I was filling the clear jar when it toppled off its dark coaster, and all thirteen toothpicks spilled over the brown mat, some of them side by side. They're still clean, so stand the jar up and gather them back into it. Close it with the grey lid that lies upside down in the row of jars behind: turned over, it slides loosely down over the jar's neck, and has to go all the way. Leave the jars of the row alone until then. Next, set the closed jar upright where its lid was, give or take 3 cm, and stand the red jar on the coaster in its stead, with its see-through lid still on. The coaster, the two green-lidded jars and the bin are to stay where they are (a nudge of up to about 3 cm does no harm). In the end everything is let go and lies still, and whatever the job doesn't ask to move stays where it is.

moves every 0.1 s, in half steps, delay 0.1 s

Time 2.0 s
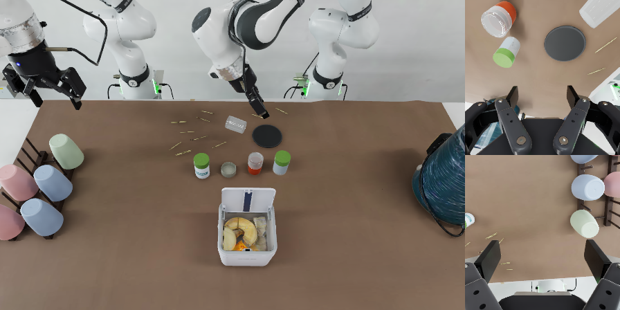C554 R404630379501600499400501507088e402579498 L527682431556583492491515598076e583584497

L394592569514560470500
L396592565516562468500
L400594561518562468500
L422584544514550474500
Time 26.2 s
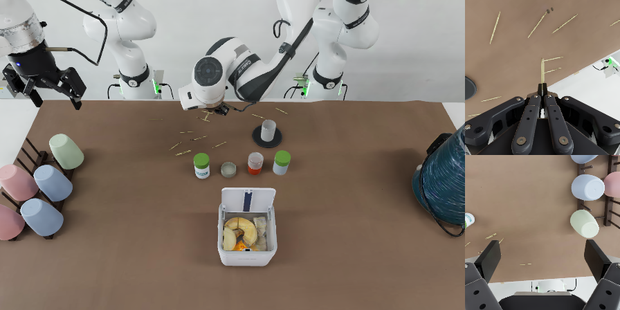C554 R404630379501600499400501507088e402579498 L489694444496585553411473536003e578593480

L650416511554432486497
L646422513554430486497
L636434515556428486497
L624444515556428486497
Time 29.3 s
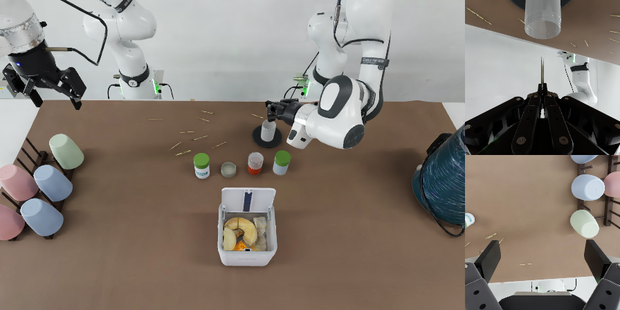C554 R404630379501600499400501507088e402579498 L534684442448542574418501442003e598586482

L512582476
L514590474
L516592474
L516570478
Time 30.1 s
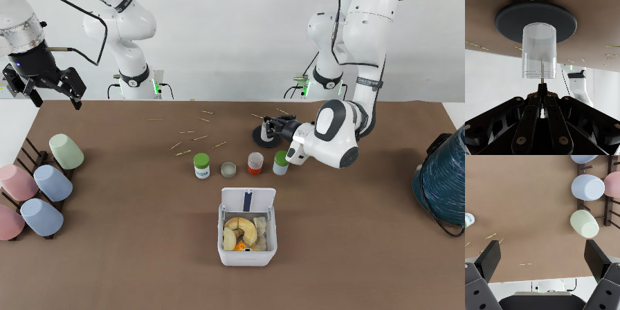C554 R404630379501600499400501507088e402579498 L534699439446540574420501441009e598592473

L512494490490508498500
L502482490476526502508
L492470490462544504509
L476472490448560506508
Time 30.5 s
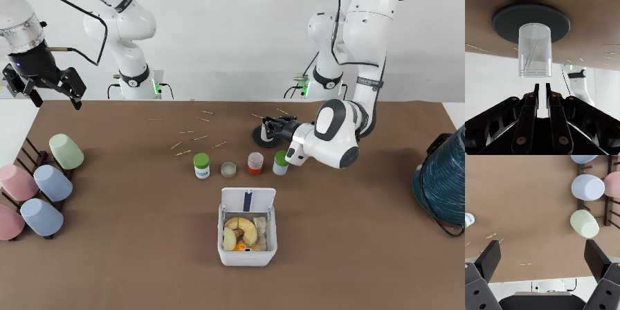C554 R404630379501600499400501507088e402579498 L533697437449543574416494446020e597592473

L460476490440570506500
L446490484436574508500
L436502478434574508500
L430514472434574510500
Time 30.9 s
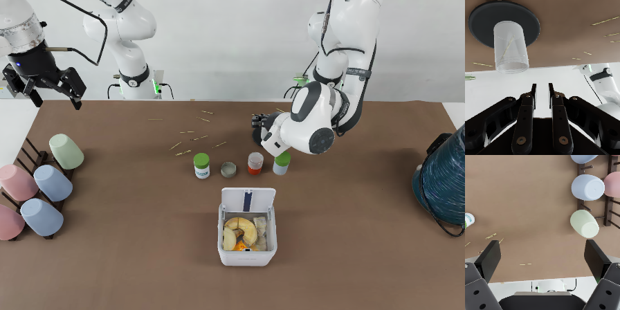C554 R404630379501600499400501507088e402579498 L524694436471563573404479480021e592590477

L426520466434574510500
L420526462432576512500
L412528456432580512500
L412532456432580512500
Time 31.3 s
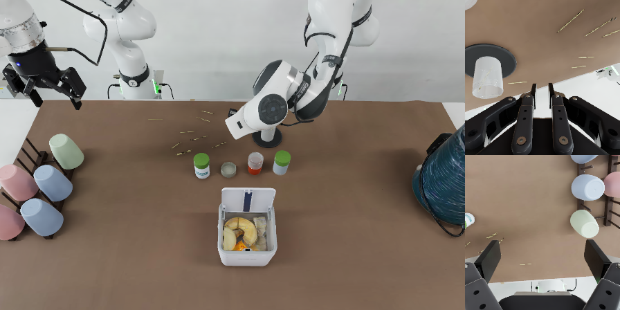C554 R404630379501600499400501507088e402579498 L511697432490583555407473524021e586590480

L412534456434578512500
L418540456436576512500
L424544456438574512500
L434554460440572510500
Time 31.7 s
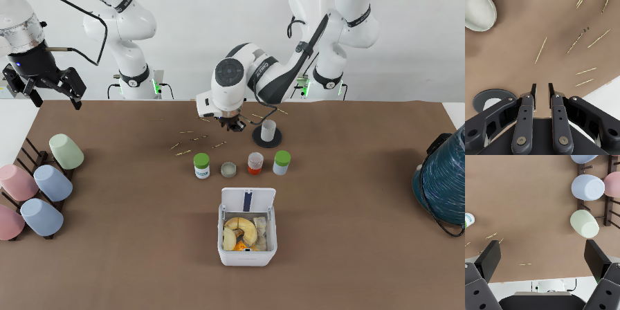C554 R404630379501600499400501507088e402579498 L497701428499596527425482563021e581590483

L444562466442570510500
L460564476456554506500
L474564482470538504500
L490550484482524502500
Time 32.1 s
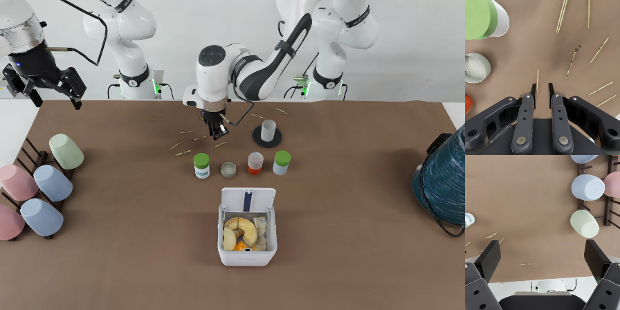C554 R404630379501600499400501507088e402579498 L489711425499600505444495583021e577591483

L496538482488516500500
L500526482490512500500
L500518482490510498500
L500516484490510498500
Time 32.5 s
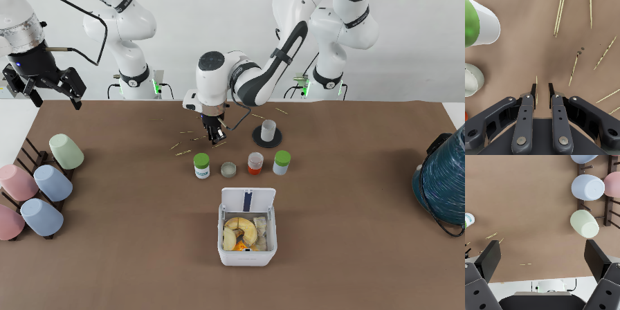C554 R404630379501600499400501507088e402579498 L488716425499600504447496585021e576593482

L500514484492510498500
L498516486492508500500
L498518486492508500500
L498516486490508500500
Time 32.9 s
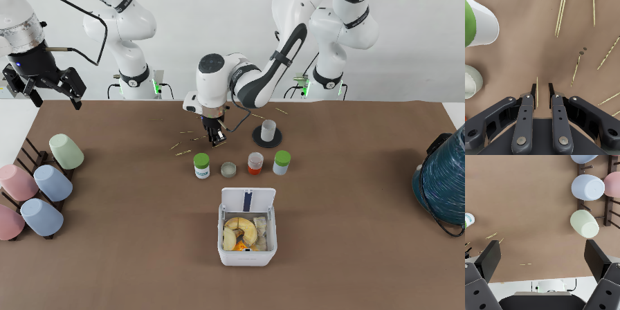C554 R404630379501600499400501507088e402579498 L489717425499600504447496585021e576593481

L498514486490510498500
L500508486490510498500
L498506486492508498500
L498504486492508498500
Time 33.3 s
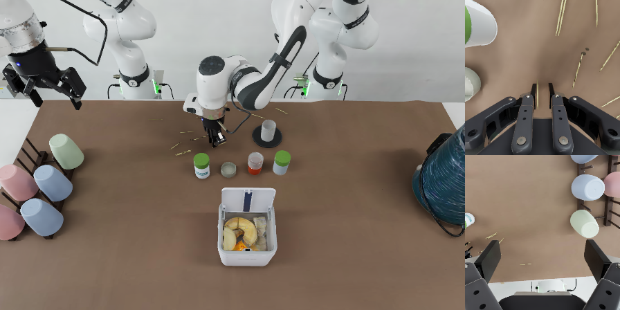C554 R404630379501600499400501507088e402579498 L489719425499600504447496585021e575594480

L498504486492508498500
L496502488492506500500
L496502492496504500500
L498500496
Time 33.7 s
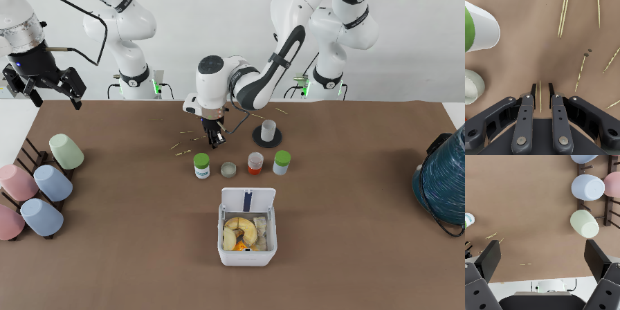C554 R404630379501600499400501507088e402579498 L488719423499600501450499586021e575594481

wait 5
L500504500
L500508498
L500510498
L500512498
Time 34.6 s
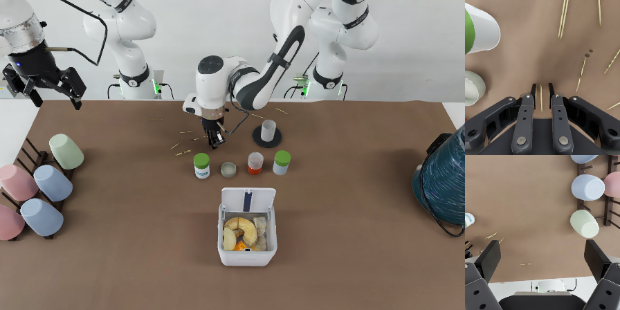C554 R404630379501600499400501507088e402579498 L489720423499600500450499587021e574594480

L500514500
L500514500
L500514500
L500512500
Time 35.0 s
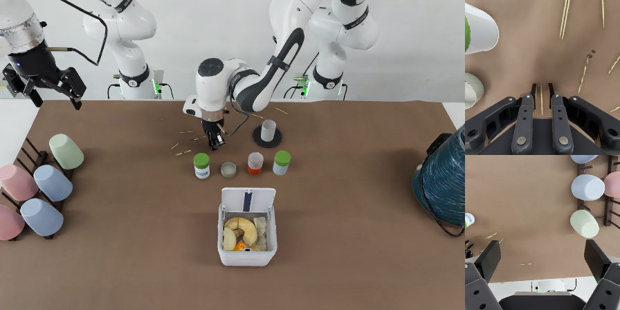C554 R404630379501600499400501507088e402579498 L488721423499600500450499587021e574595480

L500516500
L500518502
L500518502
L500520502
L502520502500500500479
L502522502500500500479
L502512502500500500480
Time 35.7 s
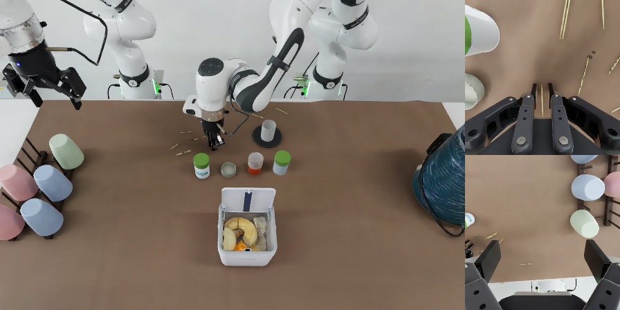C554 R404630379501600499400501507088e402579498 L488721423499600500451500587004e574595480

L502500504
L504476504500500502500
L506452504500502504500
L516416508500514520500
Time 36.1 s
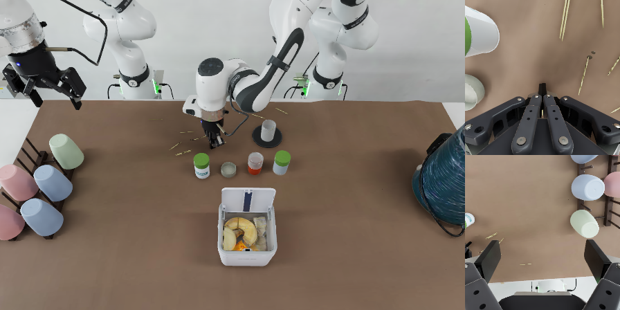C554 R404630379501600499400501507088e402579498 L488720422499600499452500587001e576593481

L528384514500524536499
L550378524500530544499
L576386530498530546499
L594402538496530544499
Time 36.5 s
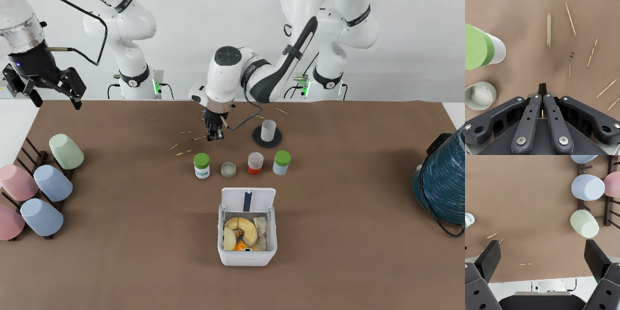C554 R404630379501600499400501507088e402579498 L487707422481598502465491593001e581588487

L600414542494530544499
L606422547494530546499
L608424549494532548499
L616426553496534550499
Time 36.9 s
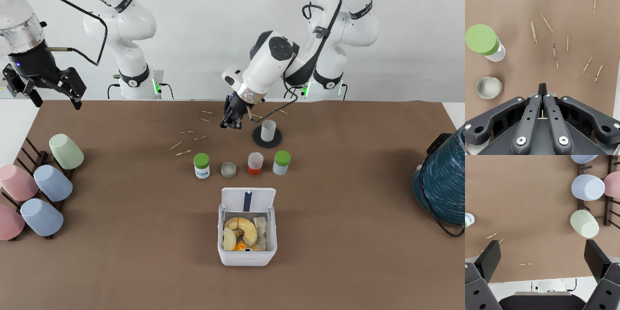C554 R404630379501600499400501507088e402579498 L500692425454588508488485598001e592580505

L618424555496536554499
L618430557496542562499
L614438559496544570499
L598460552498544572499
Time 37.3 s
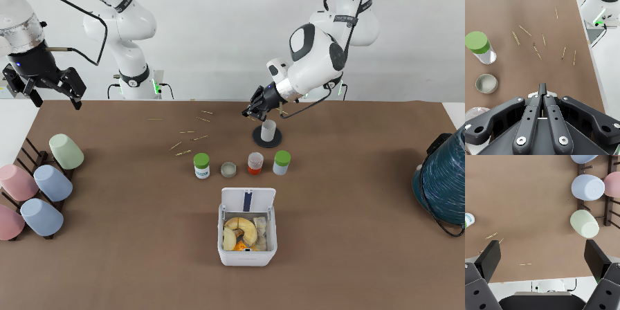C554 R404630379501600499400501507088e402579498 L519683432434572520516487598001e599578515

L580480546498544572499
L550500532500536562499
L524516520500528554499
L500516506502516536499
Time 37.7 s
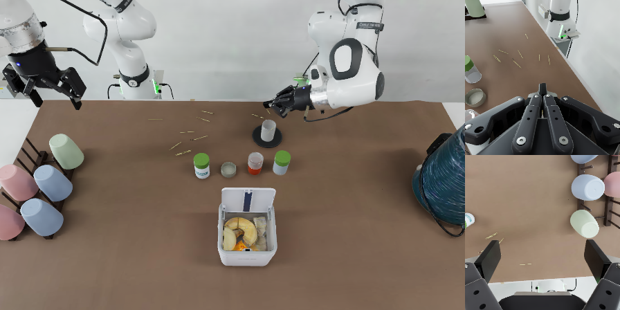C554 R404630379501600499400501507088e402579498 L532682438421550536540497592001e603578511

L486506498502508524499
L482490492502502514499
L482480492502498512499
L484476496502496510499
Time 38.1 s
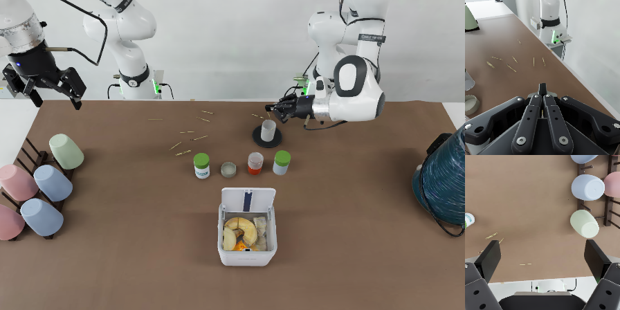C554 R404630379501600499400501507088e402579498 L532686438420546539544499590001e602579504

L486478498502496510499
L490484500502498508499
L494490500
L498494500
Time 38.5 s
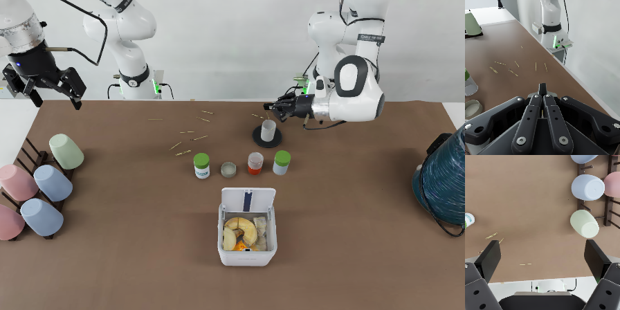C554 R404630379501600499400501507088e402579498 L531683438418542539543500590001e602579504

hold
hold
hold
hold
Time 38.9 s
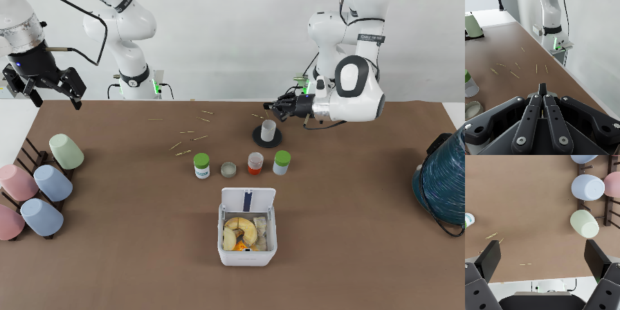C554 R404630379501600499400501507088e402579498 L531683438418541539543500590001e602579503

L504516498
L508530496
L516558494
L520582490
L522594490
L522598490
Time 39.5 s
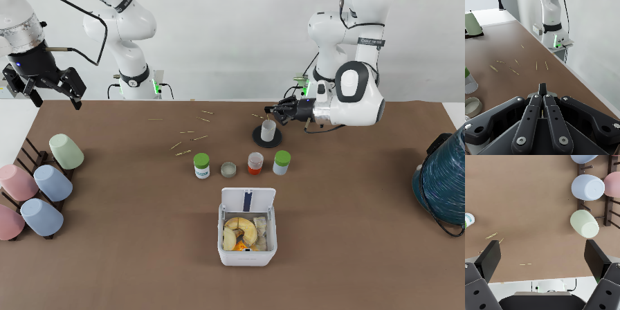C554 R404630379501600499400501507088e402579498 L533690437417541539543501590001e602580498

L514576490
L508552490
L504530488500498496514
L502518488498498496511
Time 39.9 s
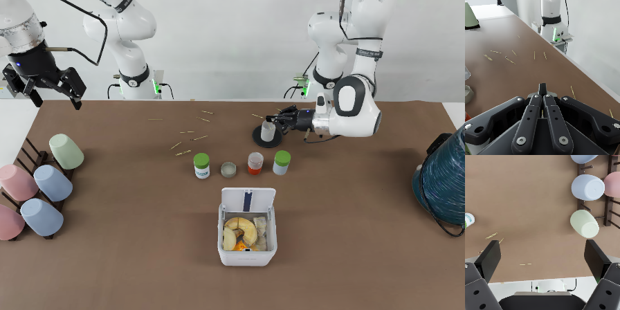C554 R404630379501600499400501507088e402579498 L534698438417540540543500590001e601582491

L500502490498498494510
L498492492498498494500
L470480496494490476506
L444468500492480456506
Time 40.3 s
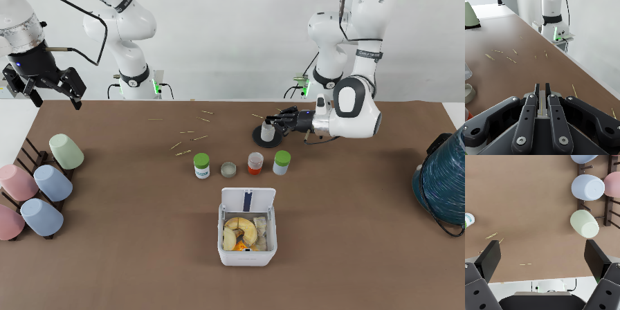C554 R404630379501600499400501507088e402579498 L534698436418542539542500591012e601582494

L402470508490474440506
L374472519488470432500
L354484527486468432500
L348498527486468434500
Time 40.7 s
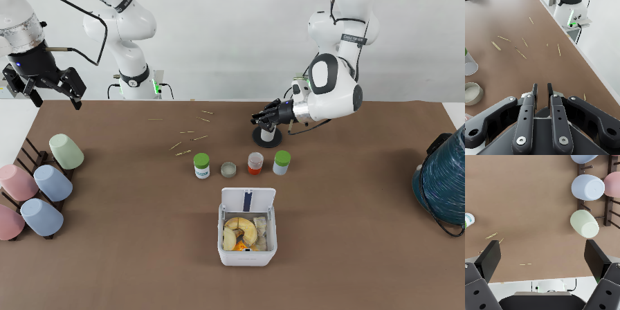C554 R404630379501600499400501507088e402579498 L516695435431567526529492595018e597579505

L356516519488472438500
L358522507488474442500
L362526491490476448500
L360532483492476454500
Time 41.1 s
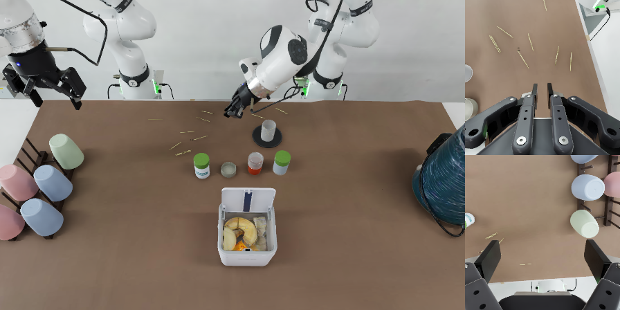C554 R404630379501600499400501507088e402579498 L495696441454588513513492599018e592580508

L360540481492478458500
L358546481492478460500
L360550483492478458500
L366552487494476456500
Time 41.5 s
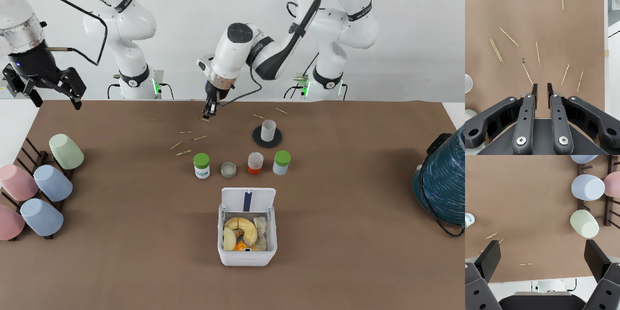C554 R404630379501600499400501507088e402579498 L477700441475597506500494600018e582585496

L380562483494478456500
L392570479492480458500
L420572476492486470500
L444568474492490482500
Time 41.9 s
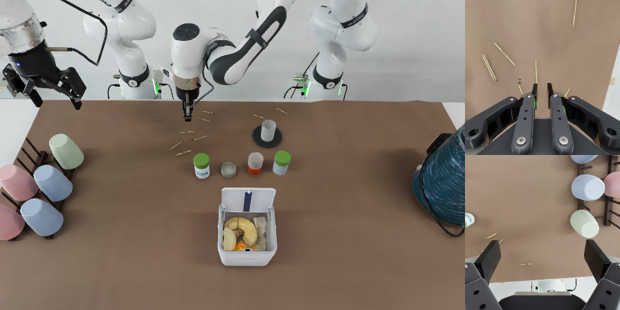C554 R404630379501600499400501507088e402579498 L464707443494600504490495599018e569594486

L468554474490494490500
L488538474490496494500
L494522478490498494500
L494514482490498496500
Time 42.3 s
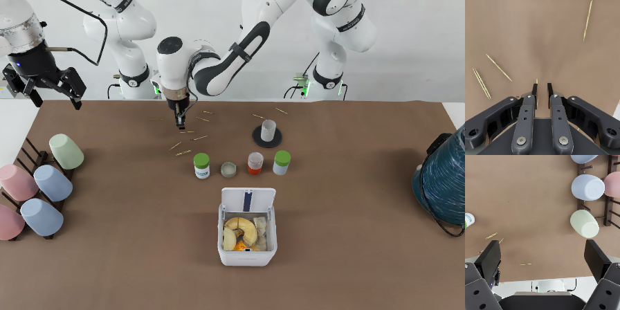C554 R404630379501600499400501507088e402579498 L459716441498600505487495599018e561601481

L494512486488498496500
L494514486488500496500
L492518488490500496500
L492522488490500498500
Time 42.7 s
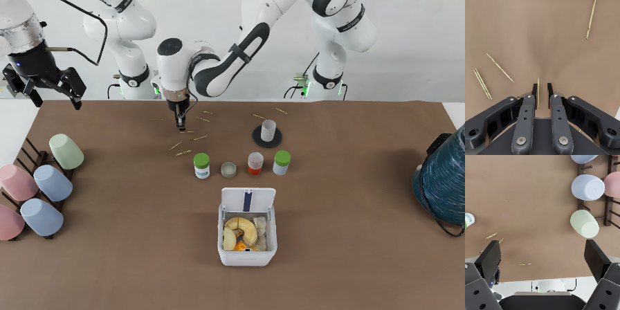C554 R404630379501600499400501507088e402579498 L459716441499600505487495599018e561602481

L492520486490498498500
L492520486490498498500
L490516486488500498500
L490512486488500498500
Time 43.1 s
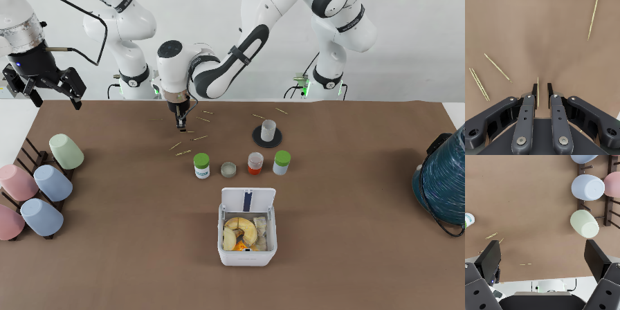C554 R404630379501600499400501507088e402579498 L459718441499600505487495599018e561602481

L488510486488500498500
L488508486488498500500
L488508484488498500500
L490508488492500500500
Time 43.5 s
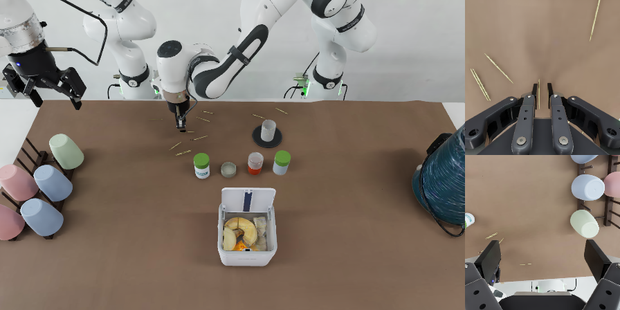C554 R404630379501600499400501507088e402579498 L459718440499600502487497599018e560603481

L494506494
L496504496
L498502496
hold
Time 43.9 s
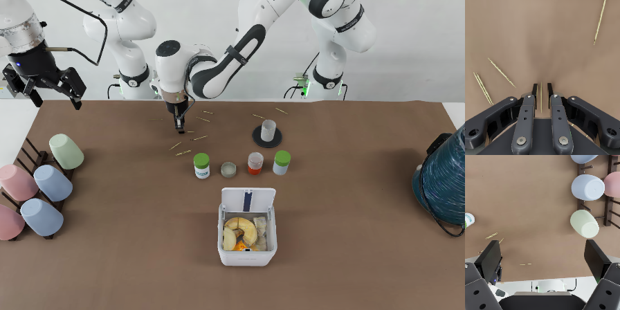C554 R404630379501600499400501507088e402579498 L458719440500600500487499599018e559603481

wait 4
L502502502
L502506502
L502510502
L502512502
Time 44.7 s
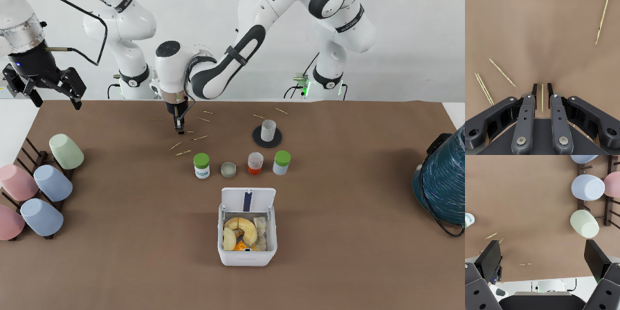C554 R404630379501600499400501507088e402579498 L458719439500600500487500599018e559604481

L502514502
L502514500
L502514500
L502512500
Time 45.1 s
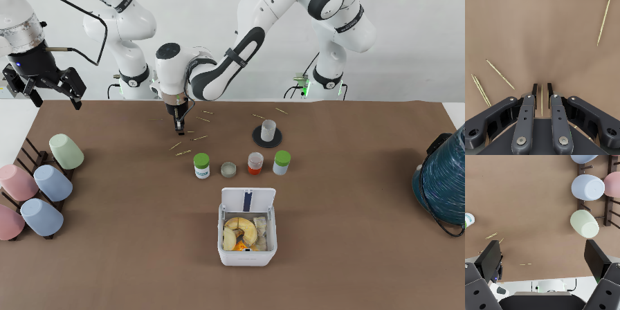C554 R404630379501600499400501507088e402579498 L458721439500600501487499599018e558604481

L502514500
L502518500
L502518500
L502518500
L502520500500498498482
L504520500500498498482
L504510500500500498483
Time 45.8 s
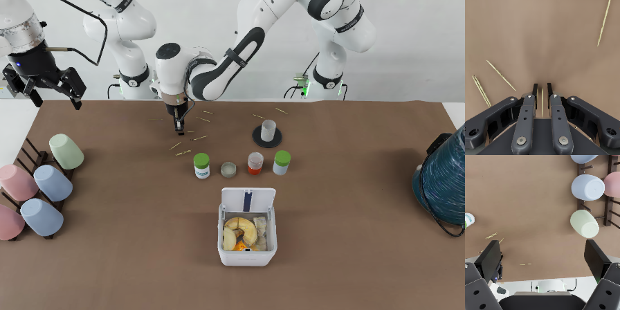C554 R404630379501600499400501507088e402579498 L458721439499600500487499599001e558604481

L504496502
L506472502500500502500
L508450502500502504500
L528410502504508520499
L550376502506516536499
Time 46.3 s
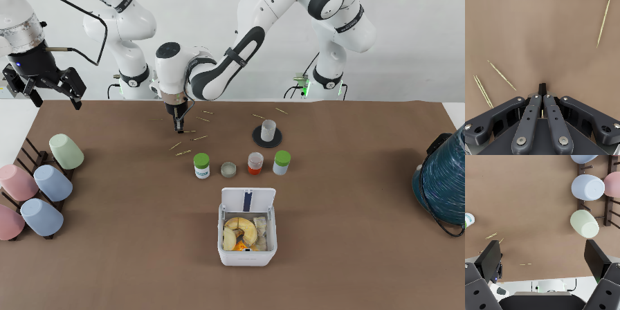C554 R404630379501600499400501507088e402579498 L457719439498600500487500599001e560603481

L594364506510524548499
L638366509510526552499
L664388513506524548499
L670410517502520542499
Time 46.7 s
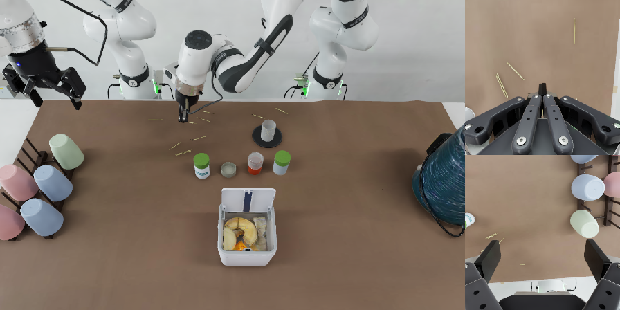C554 R404630379501600499400501507088e402579498 L462701437473596509499491600001e574592486

L672426521498520540499
L668432521498520542499
L674434521500522546499
L682432521502522548499
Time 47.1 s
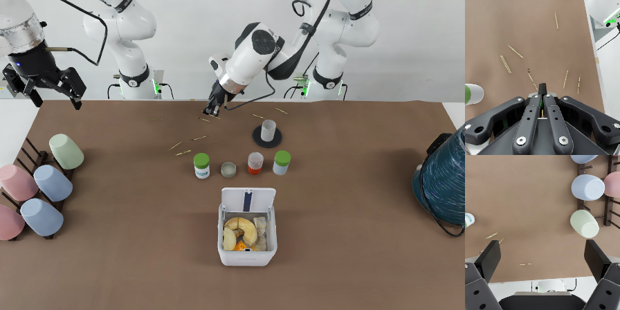C554 R404630379501600499400501507088e402579498 L488689436450585516514489598001e591580504

L684434519504524556499
L680438519504526562499
L662456521506526568499
L640474519506528572499
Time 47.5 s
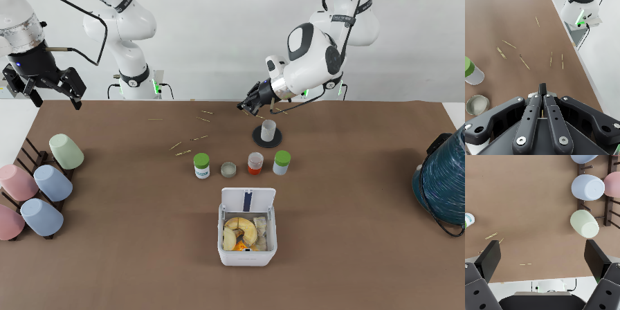C554 R404630379501600499400501507088e402579498 L513683436435571526528490596001e598578514

L596494516506522566499
L560510510504518558499
L518510504502510540499
L492502502500506528499
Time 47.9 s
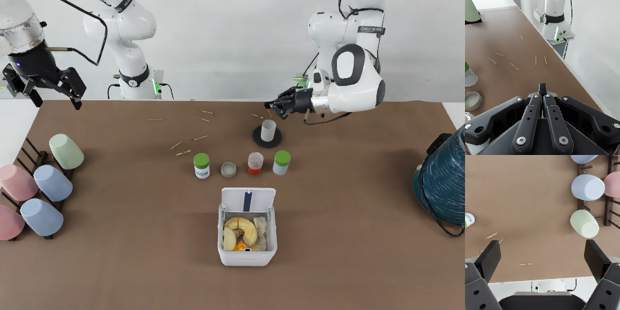C554 R404630379501600499400501507088e402579498 L532683438422550537541496591001e602578509

L480486498498502518499
L478474496498500516499
L480470496496500514499
L482472498496500514499
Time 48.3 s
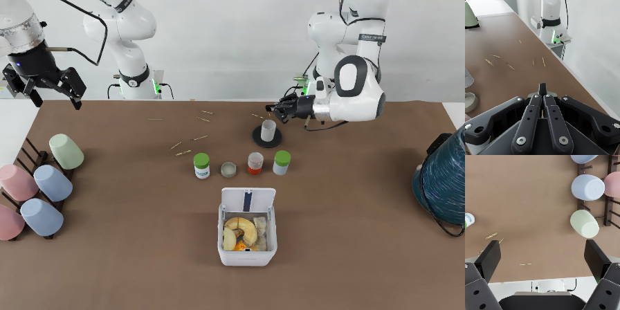C554 R404630379501600499400501507088e402579498 L532685438420545539543497590001e602579504

L486480500496500510499
L492488502498500506499
L498492502
L502496502
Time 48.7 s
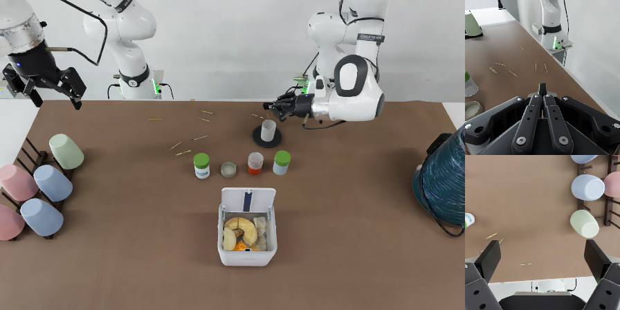C554 R404630379501600499400501507088e402579498 L530683438418542539543500590001e602579504

L504498500
hold
hold
hold
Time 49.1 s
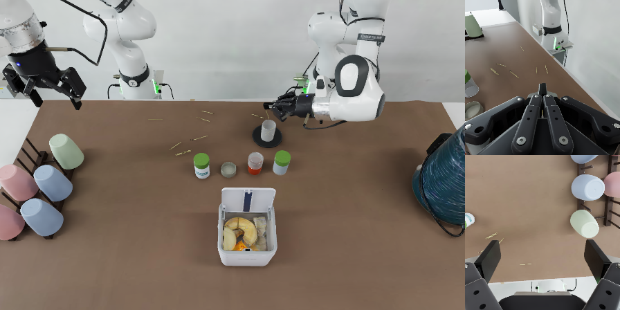C554 R404630379501600499400501507088e402579498 L531683438418542539543500590001e602579504

hold
L504514500
L508528498
L516556496
L522582492
L524598490
